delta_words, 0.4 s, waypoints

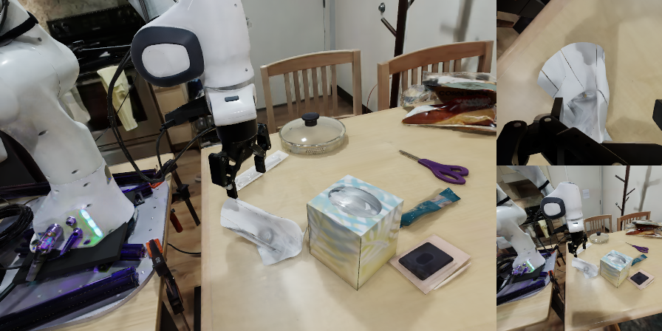R -60 355 491, -1 100 -1, 61 1 79, 88. Camera 478, -9 53 84, 99 17 0

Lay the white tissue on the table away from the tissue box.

R up 5 near 13 tipaway 1 cw 1
